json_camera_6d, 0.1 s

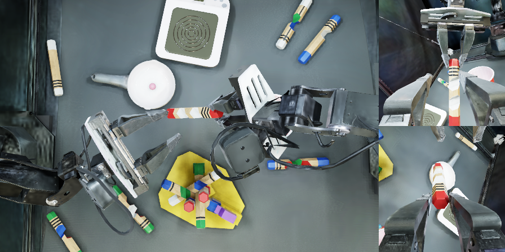R 47 -24 612, -68 -2 74, -43 -81 -41, 22. L -33 1 589, 89 -45 -8, 46 83 33, 35. Camera 863, -6 -7 -100
{"right": {"position": [0.047, -0.024, 0.612], "rotation": [-0.601, 0.593, -0.537, -0.428, -0.805, -0.410], "gripper": 0.022}, "left": {"position": [-0.033, 0.001, 0.589], "rotation": [0.082, 0.333, -0.939, 0.455, 0.826, 0.332], "gripper": 0.035}}

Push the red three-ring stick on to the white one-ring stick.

{"right": {"position": [0.077, -0.005, 0.607], "rotation": [-0.621, 0.513, -0.592, -0.369, -0.858, -0.357], "gripper": 0.000}, "left": {"position": [-0.029, 0.012, 0.575], "rotation": [-0.028, 0.353, -0.935, 0.392, 0.865, 0.314], "gripper": 0.036}}
